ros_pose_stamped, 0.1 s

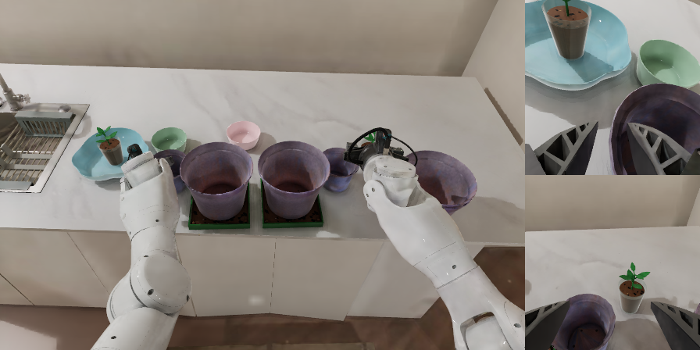R 678 -302 236, 90 -14 -42, -15 -99 0, 69. L 736 298 85, 70 25 -67, 47 -86 18, 25. Camera 3 1 877, 67 -3 -74, -3 -100 2
right_pose: {position: {x: 0.6784, y: -0.3017, z: 0.2359}, orientation: {x: 0.840, y: -0.064, z: 0.536, w: 0.041}}
right_gripper: {position: 0.0688}
left_pose: {position: {x: 0.7363, y: 0.2985, z: 0.0854}, orientation: {x: -0.874, y: -0.261, z: -0.408, w: 0.021}}
left_gripper: {position: 0.0248}

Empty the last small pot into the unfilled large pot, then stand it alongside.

right_pose: {position: {x: 0.6784, y: -0.3016, z: 0.2357}, orientation: {x: 0.840, y: -0.065, z: 0.537, w: 0.041}}
right_gripper: {position: 0.0700}
left_pose: {position: {x: 0.7307, y: 0.2967, z: 0.1203}, orientation: {x: -0.872, y: -0.256, z: -0.416, w: 0.021}}
left_gripper: {position: 0.0304}
